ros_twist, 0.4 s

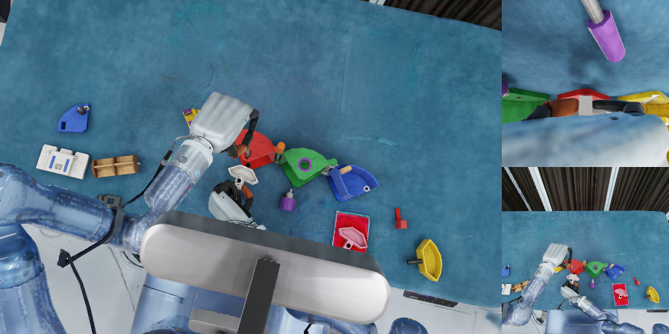R 362 59 37, 77 -12 -62, 13 99 -2, 14, tips 4 103 105, -8 118 132, -13 79 74, -29 85 66, -47 88 59. L 420 51 263, -9 -49 -87, 98 -21 2, 23, tips -2 103 111, 15 126 134, 23 76 92, 36 81 76, 55 87 71. Camera 216 -5 1103, 18 4 -98, 23 -97 0

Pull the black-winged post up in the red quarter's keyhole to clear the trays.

right_twist: {linear: {x: 0.026, y: 0.001, z: -0.006}, angular: {x: 0.03, y: 0.00, z: -0.05}}
right_gripper: {position: 0.000}
right_thumb: {thumb_x: 0.000, thumb_y: 0.000, thumb_z: 0.000}
right_index: {index_x: 0.000, index_y: 0.000, index_z: 0.000}
right_middle: {middle_x: 0.000, middle_y: 0.000, middle_z: 0.000}
right_ring: {ring_x: 0.000, ring_y: 0.000, ring_z: 0.000}
right_little: {little_x: 0.000, little_y: 0.000, little_z: 0.000}
left_twist: {linear: {x: 0.000, y: 0.000, z: 0.000}, angular: {x: 0.00, y: 0.00, z: 0.00}}
left_gripper: {position: 0.000}
left_thumb: {thumb_x: 0.000, thumb_y: 0.000, thumb_z: 0.000}
left_index: {index_x: 0.000, index_y: 0.000, index_z: 0.000}
left_middle: {middle_x: 0.000, middle_y: 0.000, middle_z: 0.000}
left_ring: {ring_x: 0.000, ring_y: 0.000, ring_z: 0.000}
left_little: {little_x: 0.000, little_y: 0.000, little_z: 0.000}
